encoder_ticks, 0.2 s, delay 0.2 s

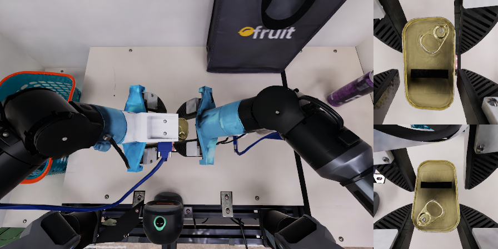R joints 28 85 -62 41 54 97, 242 -3 318, 6 63 -77, 100 0 8, 53. L joints -41 82 -69 -9 60 57, 245 43 332, 21 -36 -91, -97 2 -23, 72. Camera 141 -25 731, 28 1 -96, 1 -100 -1
2362,3021,1341,2511,2662,3156,53,1583,2981,1257,1944,2728,2698,72

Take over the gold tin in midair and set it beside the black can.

2361,3014,1345,2514,2660,3151,13,1587,2977,1261,1946,2735,2700,75
